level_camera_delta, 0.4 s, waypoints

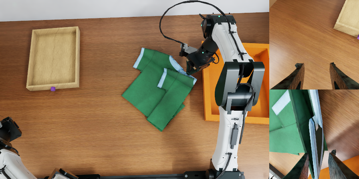R 212 828 404, -30 93 -23, 78 38 51, 23. L -452 748 175, -35 72 60, 87 0 50, 39. Camera 903, -2 93 37, 100 2 0

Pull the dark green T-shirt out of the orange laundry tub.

R500496500501500500506 L547508533497509499499
